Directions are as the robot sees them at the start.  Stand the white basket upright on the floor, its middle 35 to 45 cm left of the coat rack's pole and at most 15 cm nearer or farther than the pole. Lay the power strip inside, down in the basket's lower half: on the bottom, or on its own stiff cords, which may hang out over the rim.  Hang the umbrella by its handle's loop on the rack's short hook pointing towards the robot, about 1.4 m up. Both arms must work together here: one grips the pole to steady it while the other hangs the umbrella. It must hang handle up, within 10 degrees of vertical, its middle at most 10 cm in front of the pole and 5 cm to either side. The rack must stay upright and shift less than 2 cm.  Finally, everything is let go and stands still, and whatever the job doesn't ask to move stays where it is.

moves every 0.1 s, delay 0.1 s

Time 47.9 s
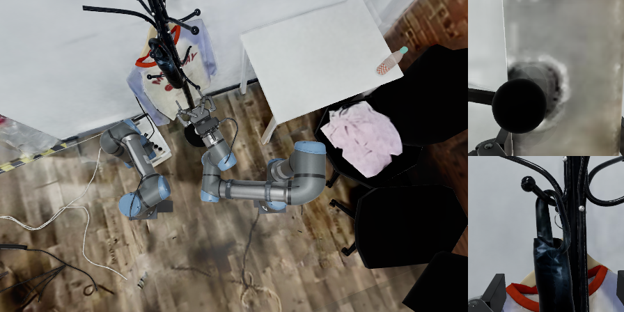C578 R460726363449474582585500553088 L322999392471593522445502417079

L502516503496501494490
L502516503496501493490
L502515502496501493490
L503514501497502494490
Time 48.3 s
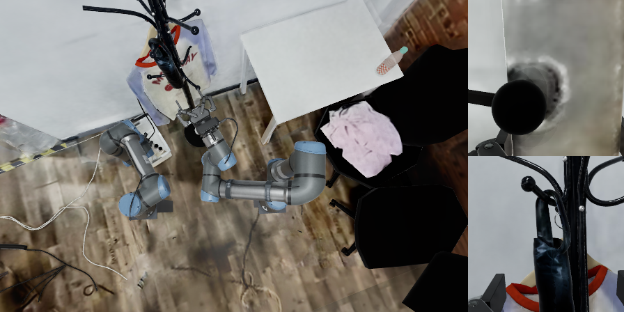C578 R460726363449474582585500553088 L322999394478596519444503417079

L503514500497502494490
L504515500496502494490
L503514500496501494490
L502513501496501495490
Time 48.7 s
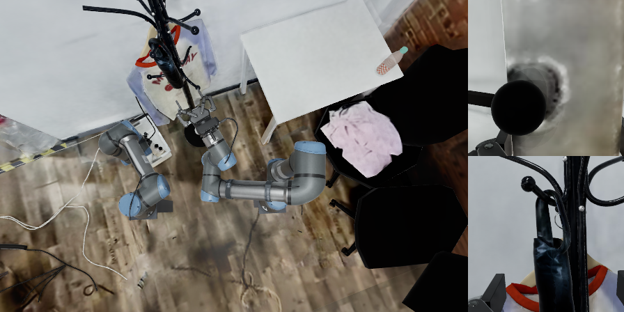C578 R460726363449474582585500553088 L322999395485598515442504419079

L502512501497501495490
L501511501497501496490
L502507499498500497490
L501503499
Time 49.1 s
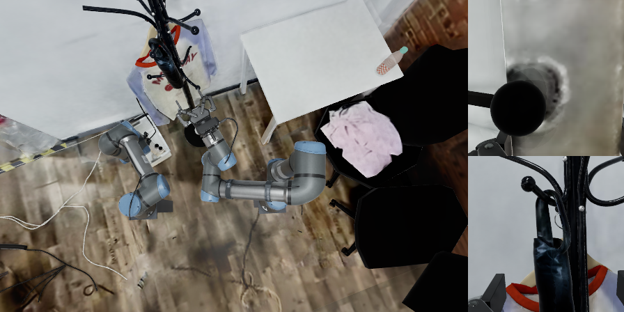C578 R460726363449474582585500553088 L322999396491599512442504419079

L502501498
L501501498
hold
hold
